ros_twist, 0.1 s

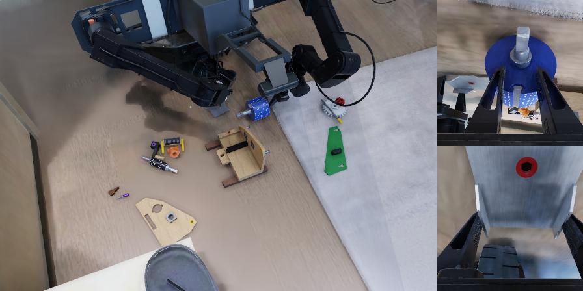R -56 -16 24, -18 -3 -98, 16 -99 0, 83. L 110 174 70, -9 -35 -93, 100 0 -10, 30. Camera 806 -337 1129, -47 20 -86, 39 92 0

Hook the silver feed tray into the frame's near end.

right_twist: {linear: {x: 0.014, y: -0.005, z: 0.072}, angular: {x: 0.00, y: 0.00, z: 0.00}}
right_gripper: {position: 0.072}
left_twist: {linear: {x: 0.000, y: 0.000, z: 0.000}, angular: {x: 0.00, y: 0.00, z: 0.00}}
left_gripper: {position: 0.030}
